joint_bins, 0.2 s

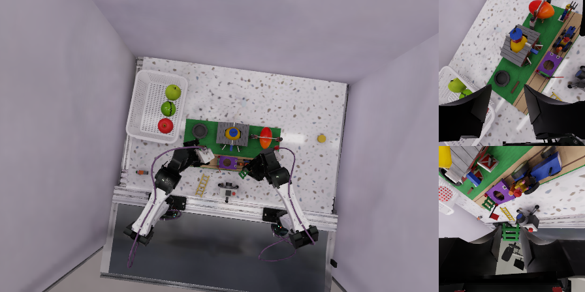R joints 29 86 73 -61 -19 70, 225 -81 162, 7 41 -91, -61 -71 -36, 35. L joints -21 69 68 -38 19 32, 301 145 243, 57 -57 -60, -80 -55 -24, 66. Camera 274 52 1429, 4 1 -100, 13 -99 -1

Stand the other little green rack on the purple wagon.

101 138 137 140 98 147 70 101 142 132 144 125 136 193
